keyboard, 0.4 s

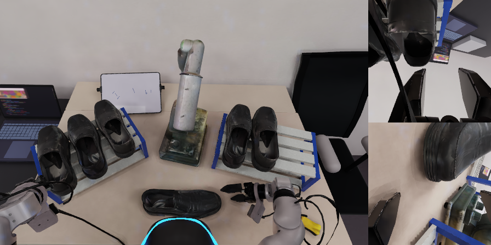R 180 786 278, -83 55 10, -55 -84 4, 86. L -385 573 228, -44 68 59, -82 -5 -56, 35. Camera 837, 2 79 61, 100 -2 0

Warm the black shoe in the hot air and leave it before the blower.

R> d17 r13 s5 k1 e4 j1 L> d14 w10 e5 l2 x9
